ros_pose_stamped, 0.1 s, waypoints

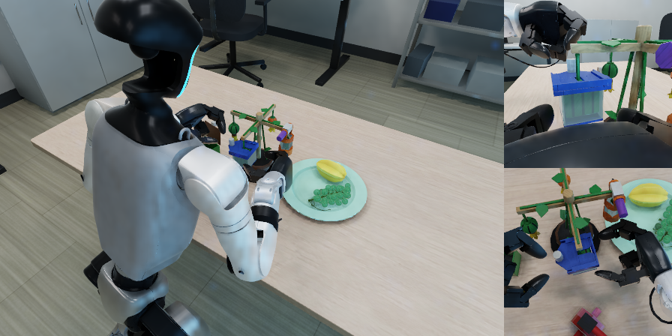R 272 2 123, 8 100 -5, 100 -8 0, 63, tips -37 45 134, -40 118 127, -59 42 53. L 231 102 176, 23 -87 -44, 95 10 30, 23, tips 25 68 118, 25 100 120, 54 44 49. Camera -220 -413 694, 55 48 -68, 66 -75 0
right_pose: {position: {x: 0.2719, y: 0.0019, z: 0.1231}, orientation: {x: -0.531, y: -0.494, z: -0.506, w: 0.467}}
right_gripper: {position: 0.0633}
right_thumb: {thumb_x: -0.0373, thumb_y: 0.0448, thumb_z: 0.1344}
right_index: {index_x: -0.0402, index_y: 0.1176, index_z: 0.1273}
right_middle: {middle_x: -0.0591, middle_y: 0.0421, middle_z: 0.0530}
left_pose: {position: {x: 0.2312, y: 0.1018, z: 0.1757}, orientation: {x: 0.623, y: 0.574, z: -0.250, w: 0.468}}
left_gripper: {position: 0.0234}
left_thumb: {thumb_x: 0.0248, thumb_y: 0.0678, thumb_z: 0.1181}
left_index: {index_x: 0.0252, index_y: 0.0995, index_z: 0.1203}
left_middle: {middle_x: 0.0544, middle_y: 0.0442, middle_z: 0.0486}

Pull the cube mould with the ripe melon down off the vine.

right_pose: {position: {x: 0.2687, y: 0.0092, z: 0.1244}, orientation: {x: -0.521, y: -0.491, z: -0.504, w: 0.482}}
right_gripper: {position: 0.0693}
right_thumb: {thumb_x: -0.0373, thumb_y: 0.0454, thumb_z: 0.1344}
right_index: {index_x: -0.0399, index_y: 0.1168, index_z: 0.1273}
left_pose: {position: {x: 0.2298, y: 0.1036, z: 0.1732}, orientation: {x: 0.576, y: 0.582, z: -0.302, w: 0.488}}
left_gripper: {position: 0.0306}
left_thumb: {thumb_x: 0.0246, thumb_y: 0.0687, thumb_z: 0.1179}
left_index: {index_x: 0.0252, index_y: 0.0997, index_z: 0.1204}
